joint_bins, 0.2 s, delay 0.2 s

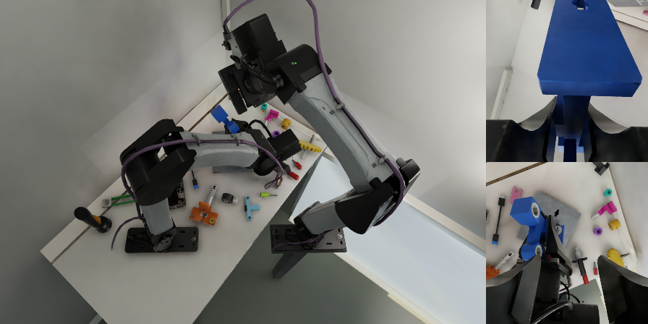R joints 36 77 93 -64 9 2, 271 -40 292, 61 26 -75, 48 -87 10, 64. L joints -62 99 62 -41 -59 78, 289 6 146, 80 31 -51, -53 77 -36, 24. Camera -192 -8 837, 47 -2 -88, -2 -100 1

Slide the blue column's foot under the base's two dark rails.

141 149 141 121 138 132 188 128 128 128 128 128 128 29
